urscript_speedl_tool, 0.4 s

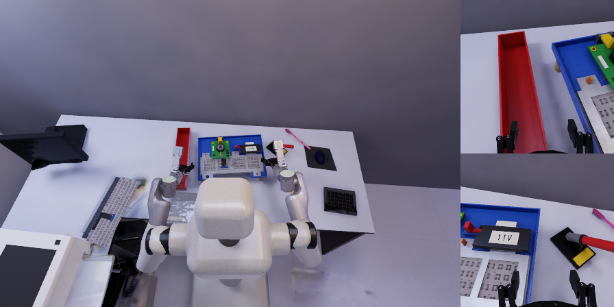R 209 1139 653, -14 57 81, 99 -1 17, 70. L -245 1175 633, 9 61 78, 99 2 -13, 70. Camera 1288, 0 86 51, 100 0 0

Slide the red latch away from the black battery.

speedl(in_tool([0.020, -0.044, 0.039, 0.33, -0.11, -0.45]), a=5) # right
rq_move(0) # right
speedl(in_tool([0.098, 0.064, 0.061, 0.19, 0.08, -0.17]), a=5) # left
rq_move(107) # left
